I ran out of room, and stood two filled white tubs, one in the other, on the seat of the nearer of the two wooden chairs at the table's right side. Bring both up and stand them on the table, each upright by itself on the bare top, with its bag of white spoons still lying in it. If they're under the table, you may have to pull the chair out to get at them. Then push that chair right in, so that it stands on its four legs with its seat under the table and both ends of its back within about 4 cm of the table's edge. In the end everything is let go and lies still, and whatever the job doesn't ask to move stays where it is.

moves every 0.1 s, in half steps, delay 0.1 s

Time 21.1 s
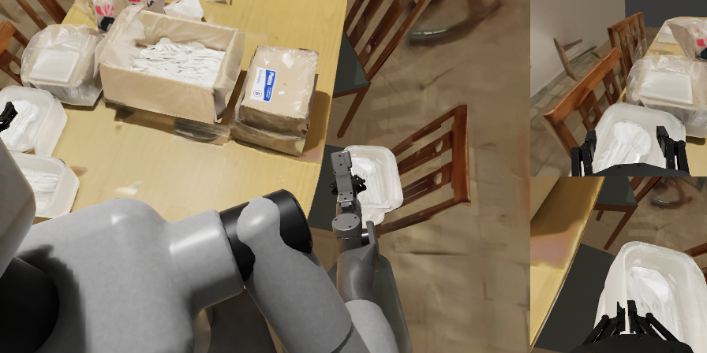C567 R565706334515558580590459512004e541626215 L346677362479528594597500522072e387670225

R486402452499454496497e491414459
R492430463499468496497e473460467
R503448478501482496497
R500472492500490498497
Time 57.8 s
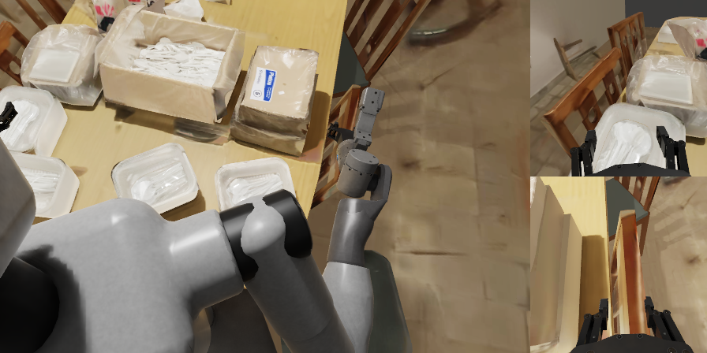C567 R559687359515563576597504477043e535649230 L346677362479528594597500522072e387670225

R503480495498498491521
R504458491498500498505
R511428488
R523416481
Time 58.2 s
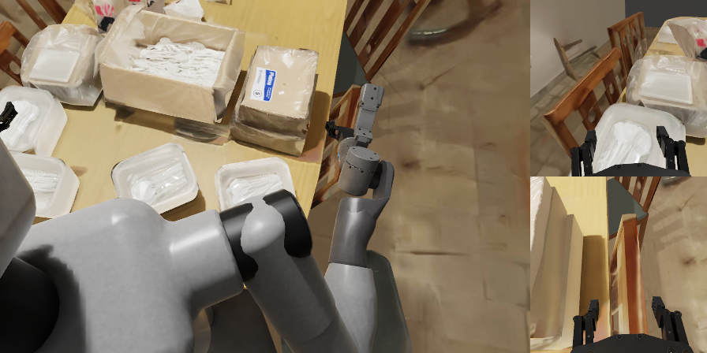C567 R560680357515564575598502479064e536647229 L346677362479528594597500522072e387670225

R526426483
R524442485
R512470492e517478489
R505488497e514482491
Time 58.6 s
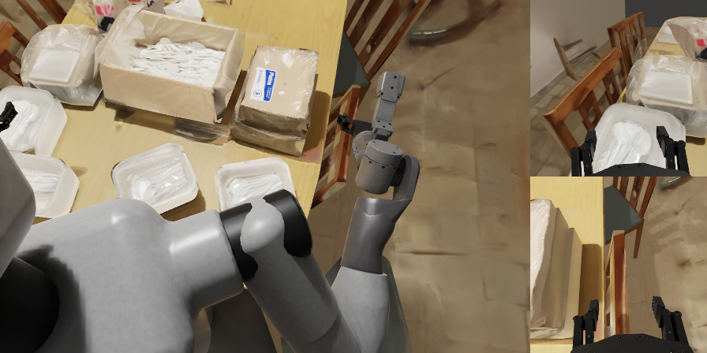C567 R564668355516563576598502478064e538645228 L346677362479528594597500522072e387670225

R502500498
hold
hold
hold
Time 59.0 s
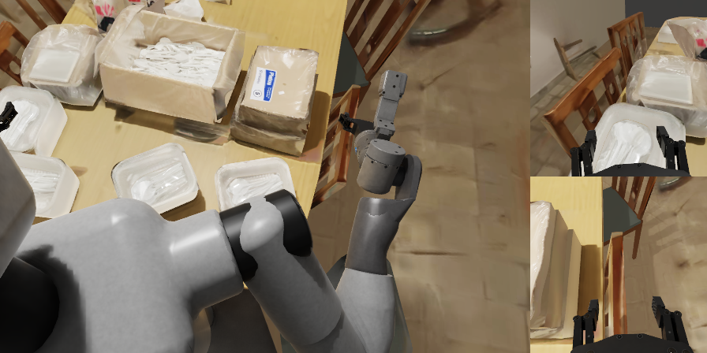C567 R564668354516564576598501479064e539644227 L346677362479528594597500522072e387670225

hold
hold
hold
hold
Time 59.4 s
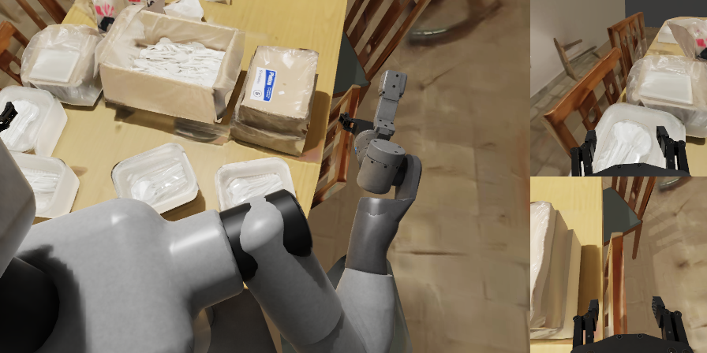C567 R564668355516563576598501479064e539644227 L346677362479528594597500522072e387670225

hold
hold
hold
hold
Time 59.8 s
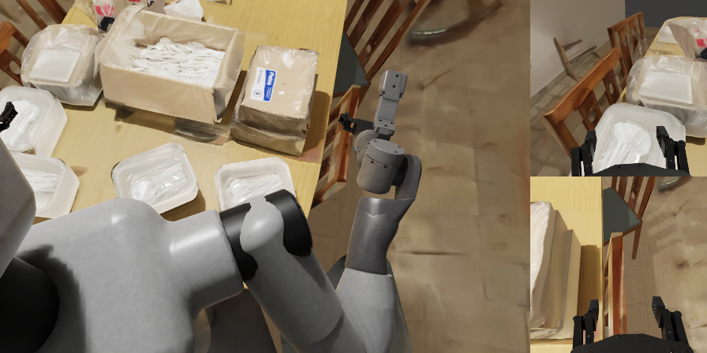C567 R564668355516563576598501479064e539644227 L346677362479528594597500522072e387670225

hold
hold
hold
hold
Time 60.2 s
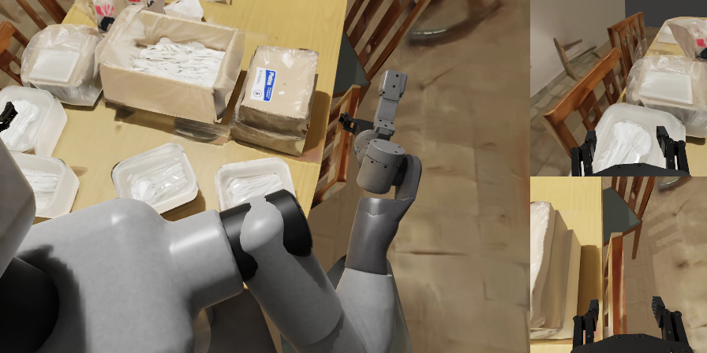C567 R564668355516563576598501479064e539644227 L346677362479528594597500522072e387670225

done
